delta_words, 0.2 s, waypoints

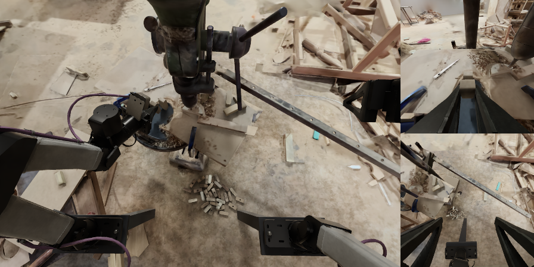R 346 297 174, 2 88 48, 100 -1 -3, 90. L -165 541 298, 46 39 79, 86 2 -51, 22. Camera 612, 1 94 35, 100 -1 0

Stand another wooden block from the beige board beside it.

R right 0 L right 5 down 9 away 8 cw 1 close 11
